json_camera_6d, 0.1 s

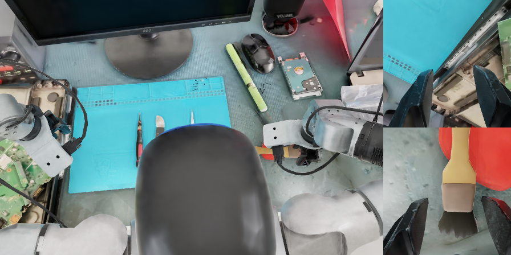R 235 54 704, 3 43 90, 3 -90 43, 51. L -268 20 645, 7 21 98, -79 60 -7, 36. Camera 682, 0 -42 -91
{"right": {"position": [0.235, 0.054, 0.704], "rotation": [-0.999, -0.017, 0.040, 0.033, -0.904, 0.427], "gripper": 0.051}, "left": {"position": [-0.268, 0.020, 0.645], "rotation": [0.604, 0.769, -0.210, -0.794, 0.605, -0.069], "gripper": 0.036}}

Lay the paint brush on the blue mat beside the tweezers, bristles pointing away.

{"right": {"position": [0.235, 0.054, 0.706], "rotation": [-0.999, -0.009, 0.041, 0.025, -0.907, 0.419], "gripper": 0.052}, "left": {"position": [-0.268, 0.020, 0.645], "rotation": [0.604, 0.769, -0.210, -0.794, 0.605, -0.068], "gripper": 0.037}}
